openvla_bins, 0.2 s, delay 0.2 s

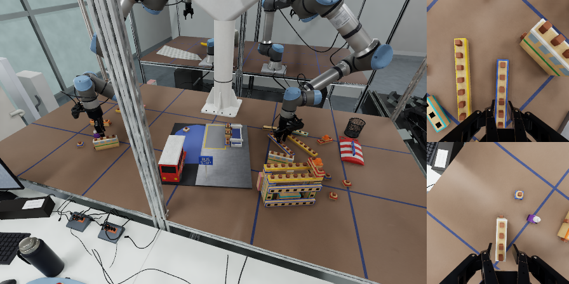R -627 -53 1247, 1 78 63, -32 -59 74, 53. L 402 -11 1300, 0 78 63, -92 25 -31, 36. Camera 842, 0 -78 -62

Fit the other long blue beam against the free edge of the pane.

128 128 128 128 128 128 157 128 127 128 128 128 128 0
